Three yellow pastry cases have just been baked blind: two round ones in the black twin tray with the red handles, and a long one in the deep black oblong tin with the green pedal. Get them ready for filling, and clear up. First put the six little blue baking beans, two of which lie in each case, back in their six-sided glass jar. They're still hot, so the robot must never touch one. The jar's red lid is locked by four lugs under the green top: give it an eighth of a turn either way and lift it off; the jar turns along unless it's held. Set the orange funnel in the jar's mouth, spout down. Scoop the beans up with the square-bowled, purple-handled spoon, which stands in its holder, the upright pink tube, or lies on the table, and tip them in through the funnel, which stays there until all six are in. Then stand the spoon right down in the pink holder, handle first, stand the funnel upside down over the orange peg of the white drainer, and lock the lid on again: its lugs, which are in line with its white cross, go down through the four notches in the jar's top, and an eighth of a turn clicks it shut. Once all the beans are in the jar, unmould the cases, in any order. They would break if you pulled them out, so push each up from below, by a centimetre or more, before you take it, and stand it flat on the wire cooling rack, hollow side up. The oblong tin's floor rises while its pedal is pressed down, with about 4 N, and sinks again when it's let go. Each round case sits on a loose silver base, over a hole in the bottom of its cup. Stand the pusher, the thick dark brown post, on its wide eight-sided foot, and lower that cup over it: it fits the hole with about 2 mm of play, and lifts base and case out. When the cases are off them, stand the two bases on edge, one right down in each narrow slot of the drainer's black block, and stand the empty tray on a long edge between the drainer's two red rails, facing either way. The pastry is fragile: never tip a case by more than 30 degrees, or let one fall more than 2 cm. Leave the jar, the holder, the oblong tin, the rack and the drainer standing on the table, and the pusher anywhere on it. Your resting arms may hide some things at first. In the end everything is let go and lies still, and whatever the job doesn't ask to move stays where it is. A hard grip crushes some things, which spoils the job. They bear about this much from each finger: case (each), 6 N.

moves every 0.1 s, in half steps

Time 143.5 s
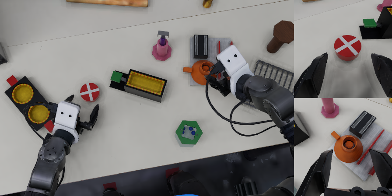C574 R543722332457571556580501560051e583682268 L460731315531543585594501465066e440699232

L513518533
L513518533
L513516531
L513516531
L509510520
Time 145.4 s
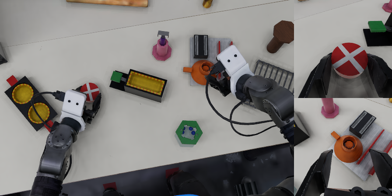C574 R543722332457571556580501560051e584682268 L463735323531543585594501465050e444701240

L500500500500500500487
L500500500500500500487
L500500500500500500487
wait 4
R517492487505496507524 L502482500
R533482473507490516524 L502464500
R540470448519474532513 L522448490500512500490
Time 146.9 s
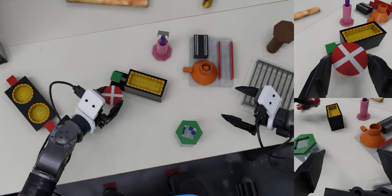C574 R550721309416537540546511588074e591685248 L482720315562542566573502431050e440695242

R453542400526430504500 L625478435498576500490
R433562405517434497500 L623482434498576502490
R430558427509448494500 L624488432498578502490
R439554443503462494500 L622492432498576502490
R466534464499478496500 L615502435496574501490
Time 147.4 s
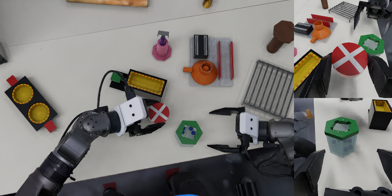C574 R537730295406534510510500599074e587694248 L511715302588542521522502402050e445694253

R481520478498490498500 L613508437496572501490
R494508487 L588516450497560504490
R496504489 L566522461499546504490
R496504489 L532518481500524502490
R495504491 L513508494500510500490
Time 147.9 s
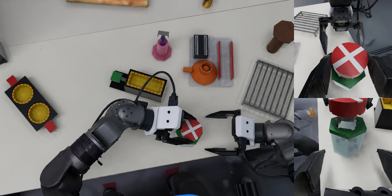C574 R536731293406535507508500600074e586695248 L527717293589543487485501401050e456695263

R495504491
R497502493
hold
hold
hold
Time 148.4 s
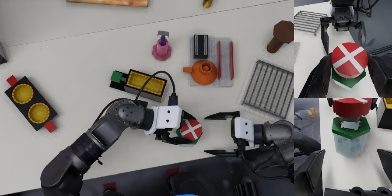C574 R536731292406535506507501600074e586695248 L527717293589543487484501401050e456695263

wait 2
R484506501
R469512503
R459514503
R457516503
R459516501
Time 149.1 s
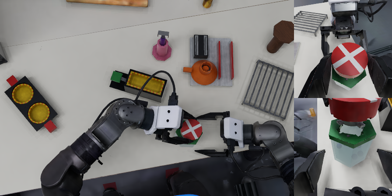C574 R529734293406534507507500600074e584697249 L527717293589543487484501401050e456695263

R459516501
R473510501
R486504500
R496502501
R496500501
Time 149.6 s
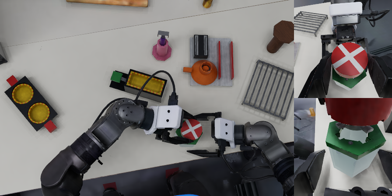C574 R526735293406535506507500600074e583699250 L527717293590543487485501401050e456695263

hold
hold
R498500500500500500466
R498500500500500500466
R498500500500500502478
R500500500500500502485
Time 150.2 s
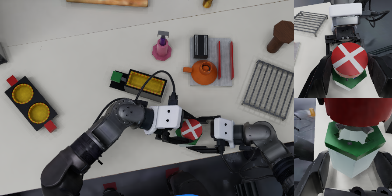C574 R525735293406534506507500600056e583699250 L527717293590543487485501401050e456695263

R500500500500500500485
R502500500500500500485
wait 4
L498506500
L496512499502500502490
L494516497
L494520497501500504490
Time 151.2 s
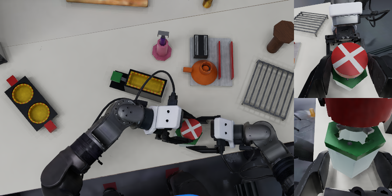C574 R525735293406534506507500600056e583699250 L527718293590542487484502401050e456695263

L494522497
L496520499
L498518498
L499518496
L499516496
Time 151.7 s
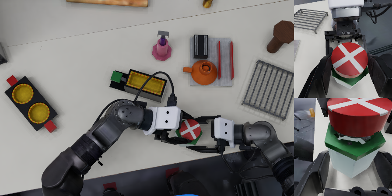C574 R525735293406534507507500600056e583699250 L527720294589543487485503401050e456696263

L499512496
L499510496
L499508496
L499508496
L499508496
L499508496
L498506498
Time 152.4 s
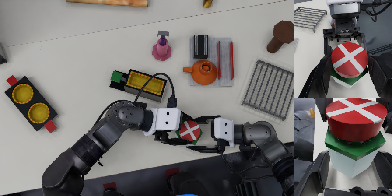C574 R525735293406534507507500600056e583699250 L527721293589544487484502401050e457696263

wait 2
L500506500
L502510500
L502512500
L502510500
L502504500500496500490
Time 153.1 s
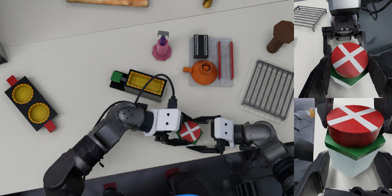C574 R525735293406534507507500600056e583699250 L527723293589544487485502401050e457697262

L500504502500492500490
L500504502498478500490
L500502502498468500490
L500502502496458501490
L500502502498458502490
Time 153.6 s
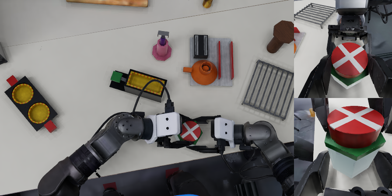C574 R525735293406534507507500600056e583699250 L527723293590543505504503400050e454699258

L500502502498456502490
L500502502498456500490
L500502502498456500490
L498502500498458502490
L498502502498458502490
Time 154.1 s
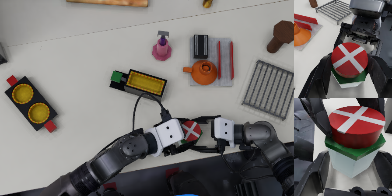C574 R525735293406534507507500600056e583699250 L527723294584543534536503407050e453704251

L498504500498458502490
L498502502498460502490
L496502499498462502490
L498502500498476502490
L498502498500490500490
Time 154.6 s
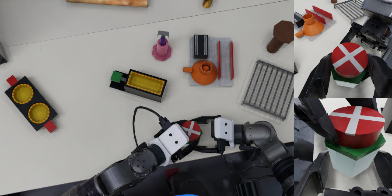C574 R525735293406534507507500600056e583699250 L527723294573543553558502419050e457709246

hold
hold
hold
L500504498
hold
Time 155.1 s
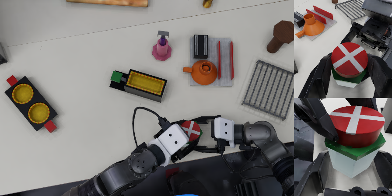C574 R525735293406534507507500600056e583699250 L526723294573543554559502419050e457709246

hold
hold
hold
R498500500500500500520 L500502498498500502517
R500500500500500500520 L500502498498500502517
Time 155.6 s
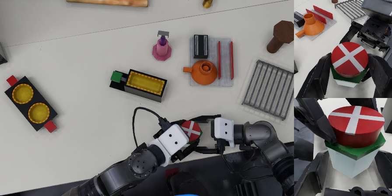C574 R525735293406534507507501600066e583699250 L526723294572544554559502419059e457709246

R498500500500500500515 L500500498498500500513
L502496500
L502496500
L502496502
hold
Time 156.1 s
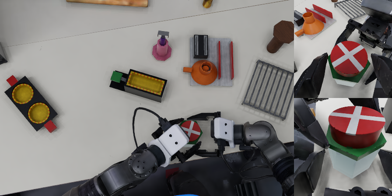C574 R525735293406534506507501600075e583699250 L526723293572544553559501419066e457709246

hold
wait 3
R514494498 L482488487
R529490497 L464478473
R547480500 L452468461
R552474503 L454466459
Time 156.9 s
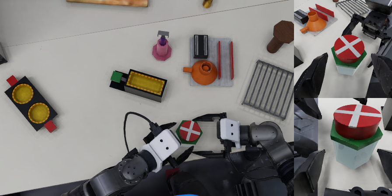C574 R530734292407535505506501600075e584697249 L520720290572544554559501419066e453708243

R552476503 L470476472
R548478502 L488486486
R532484504 L499496496
R519490505
R509494506
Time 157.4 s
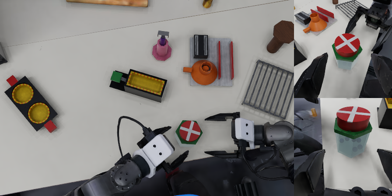C574 R536731292406534506506501600075e586695248 L518717287573543553559501419066e450706240

R507496505
R507496505
R507496505
R505498505
hold
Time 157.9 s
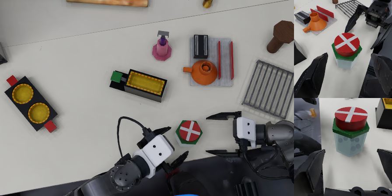C574 R537731292406534507507501600075e586694248 L518717287573543553559501419066e449706240

hold
hold
hold
R513492517500502498480 L485494518495496503460
R526484535499506496480 L469486535493492507460
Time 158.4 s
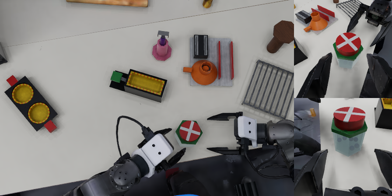C574 R538730294406535507508500600061e586694249 L517717288572544554560501420043e449705241

R524470571497512491489 L444486567488486512460
R514464596496518489500 L423492590483482515468
R473464605496522489500 L411504604478478519480
R440472599492524486500 L406512607476476518500
R408480583492522486500 L406520607475474518500
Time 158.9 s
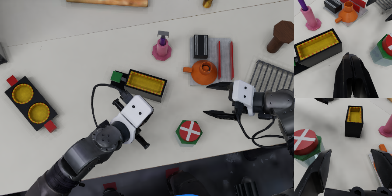C574 R534721315411541519521499598055e584691261 L501716308558559556569501428000e447697253

R394488571491520484500 L404524609476474518500
R383500544492518486500 L404534607478474519500
R377508527494516487500 L402542605480476519500
R397512510496510489500 L420542585485480516500
R418508506498506489500 L435540568487484514500
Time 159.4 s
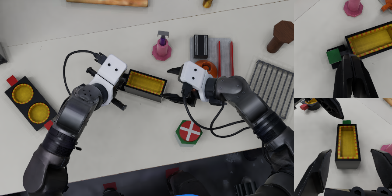C574 R510720323416548526531502595055e575693272 L483724328541574553579500439000e450687264

R459506505501504492500 L461524538494490509500
R479502502 L478504522499494504500
R493498503 L490492510
R494496501 L494488509
R494496501 L496488510
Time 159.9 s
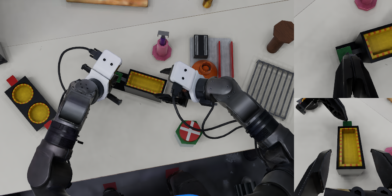C574 R506721323418550528533502594055e572693274 L480727330538576552581500442000e452686266

R494496501 L496488510
R495496503 L496488510
R496496501 L499490506
R498496502 L499494504
L500496502
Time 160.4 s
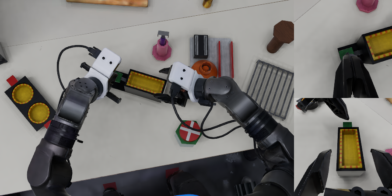C574 R506721324418550528533500595055e572693274 L480726331537576553581501442000e452686266

L500496502
hold
hold
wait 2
L500514500
L500530502
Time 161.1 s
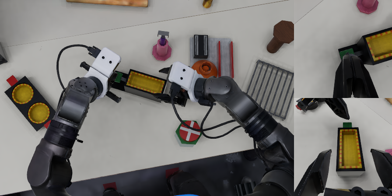C574 R506721324418550528533500595055e572693274 L480726332537575554582501442000e452686266

L498536502
L499538496
L499534496
L501534496
L501534496
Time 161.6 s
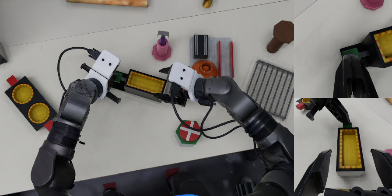C574 R506721324418550528533500595055e572693274 L479730333538574555582502442000e453688266

L499536492
L500534488
L500528488493502503500
L500524486493502503500
L500522486494500501500
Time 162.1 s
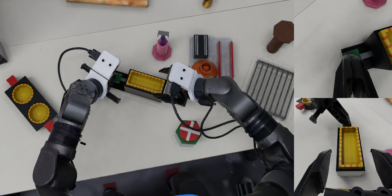C574 R506721324418550528533500595055e572693274 L479732334538574556582502442000e454689266

L502520486494500501500
L502520486494500501500
L502518486494502501500
L502516488494502501500
L503512492
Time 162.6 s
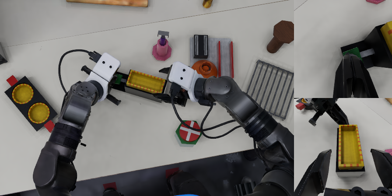C574 R506721324418550528533500595055e572693274 L479734333537575555582502442000e454690265

L503506494
L503506494
L503504496
L503504496
L503504496
L502504498
L502504498
L503504496
L503504496
L503504496
L502504498
L502504498
R487508504 L502504498
R474514508500498500500 L503504496
R468520511 L503504496
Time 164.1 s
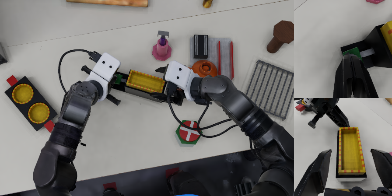C574 R503722325417549528532501595055e569694275 L479734333537575555581502442000e454689265

R470524511 L503504496
R472524509 L502504498
R472524507 L502504498
R483516505 L503504496
R492510501 L503504496
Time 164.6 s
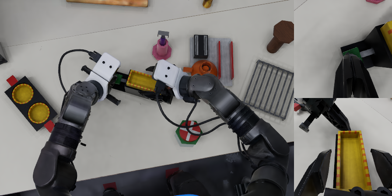C574 R498725326418550527532501595055e564696277 L479734333537575555581502442000e454689265

R498504500 L503504496
R496502497 L502504498
R496502497 L502504498
R496500497 L503504496
L503504496
L502504498
L502504498
L502504498
L503504496
L503504496
L502504498
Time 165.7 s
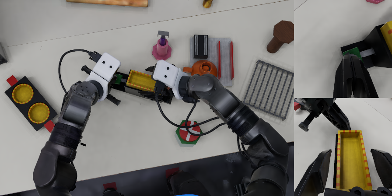C574 R498726326418550527532500595055e564696277 L479734333537575555581502442000e454689265

R500500500498500500483 L502504498
R500500498498500500483 L502504498
R500502498498500500490 L503504496
L503504496
L502504498
L502504498
L502504498
L502504498
L503504496
L503504496
L502504498
L502504498
L502504498
L502504498
L503504496
L503504496
L502504498
L502504498
L502504498
R502490500 L502504498
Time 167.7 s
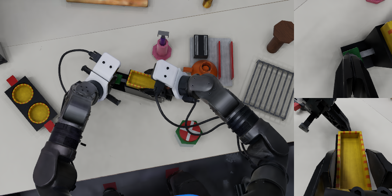C574 R497725326418550527532500595040e564695277 L479734333537575555581502442000e454689265

R502478500 L503504496
R504466501 L503504496
R504454503504504501500 L500504498
R527448509506520503500 L496490499
R551452511506534503500 L496476501
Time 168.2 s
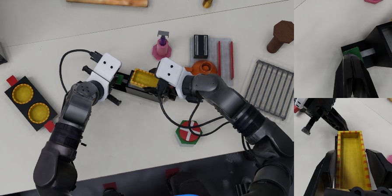C574 R502722326421553532539502592040e568694276 L479734332537576554581502441000e454689265

R585458515505552505500 L494462501
R603462516505564505500 L493450507
R614466520507572505500 L494442513506498499500
R616468520510574504500 L495438515509498497500
R620474523510576504500 L493452517510498500500
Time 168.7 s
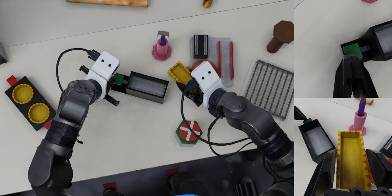C574 R526721328447554566579502562040e578697264 L478730330536579550581499441000e452686266

R624478524510578502500 L497458520513498498500
R628484522510578502500 L500464522513500498500
R628488521508578501500 L498466522513498498500
R631494519508578501500e483532471 L496466522513498498500
R631496519508578501500e475532481 L496468522513498498500
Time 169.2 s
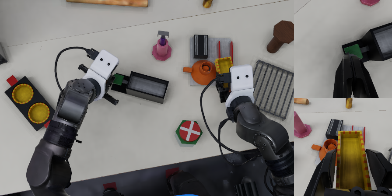C574 R553722331492552585600502508040e578703254 L478727330537578551581500442000e452686266

R633510515506578499500 L499474518511500498500
R642520515505578495500 L502482513506500499500
R614522512505564497500 L501490506
R592518508505552497500
R552502507507528497500
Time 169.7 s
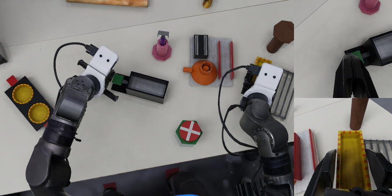C574 R576728332531553579593501463040e573708253 L478724332537575554581502442000e452685266

R527494507507514497500
R509486506507504497500
R505486505505502497500
R503486507505502497500
R501486506
